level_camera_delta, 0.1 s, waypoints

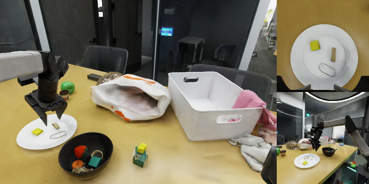R -318 381 495, -39 88 25, 57 2 82, 49. Camera 483, 1 46 89, 100 -1 0

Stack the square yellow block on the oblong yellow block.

R434522524501477501499
